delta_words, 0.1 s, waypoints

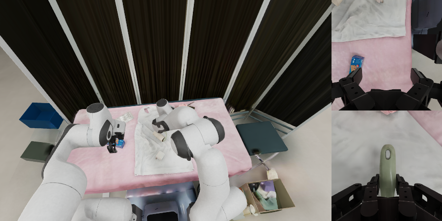R -6 1058 679, 12 99 11, 75 -1 -66, 27. L -305 813 398, 0 100 -2, 4 -2 -100, 85. Camera 1124, -2 79 62, 100 3 0

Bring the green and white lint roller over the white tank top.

R left 3 down 8 away 8 tipaway 1 close 26
